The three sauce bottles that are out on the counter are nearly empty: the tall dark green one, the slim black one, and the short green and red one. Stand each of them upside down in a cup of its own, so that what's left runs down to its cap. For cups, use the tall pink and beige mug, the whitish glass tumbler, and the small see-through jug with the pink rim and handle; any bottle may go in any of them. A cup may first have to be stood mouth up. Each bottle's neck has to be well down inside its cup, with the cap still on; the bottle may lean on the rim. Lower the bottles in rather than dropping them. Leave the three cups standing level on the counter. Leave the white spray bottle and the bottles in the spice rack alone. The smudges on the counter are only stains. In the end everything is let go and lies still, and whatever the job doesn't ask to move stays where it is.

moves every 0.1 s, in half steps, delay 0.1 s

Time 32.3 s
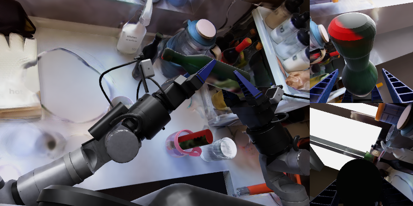C559 R589594325438480576509594533064e657614210 L572595327562470573493406467094e470623240

R507498490508498485490 L459518454500498500500
R517496480515494464490 L441530434501502502500
R525496470520490448490 L431534414
R539492462529486429490 L421544415504512505500
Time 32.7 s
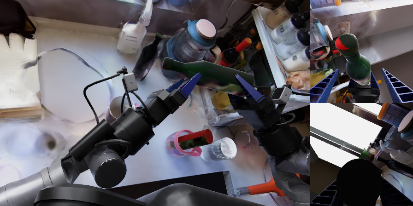C559 R592594321431488571529586542064e663606209 L560600315562468572493407465094e457613236

R547490455534484417490 L414550421504516507500
R559488458535484413490 L419558457514518521495
R560488455534480411490 L424560483522518531495
R564486456532478411490e534406488 L431562528536514546495
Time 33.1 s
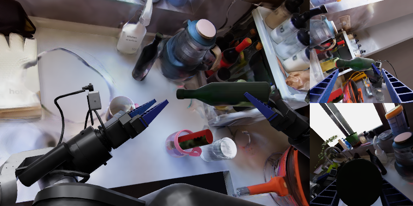C559 R602592311423519561562541567064e674587207 L543611304574470560499410456090e441593242

R568484455528476411490e526410490 L438566560546512557500
R569486442514474419490 L447564590553506560500
R567492430501474425490 L457564604552502558500e510500547
R553510430485482448490 L464568611550500558495
